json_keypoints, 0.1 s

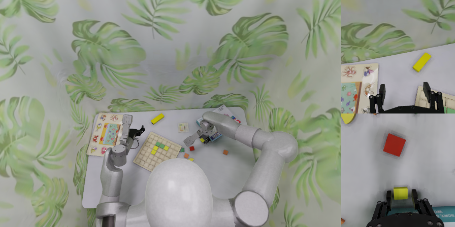R 426 -193 17, 0 0 -100, 86 52 0, 37. L 463 202 174, 79 -16 -59, -18 -98 3, 71. Camera 6 23 1216, 45 -2 -89, -6 -100 -1
{"right": {"points": [425.6, -193.2, 137.5, 401.4, -208.1, 17.4, 450.5, -178.4, 17.5]}, "left": {"points": [367.9, 221.9, 244.6, 455.0, 157.9, 175.6, 471.2, 247.0, 172.8]}}

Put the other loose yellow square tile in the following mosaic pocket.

{"right": {"points": [425.6, -193.0, 131.5, 400.9, -208.3, 11.4, 450.9, -178.0, 11.6]}}
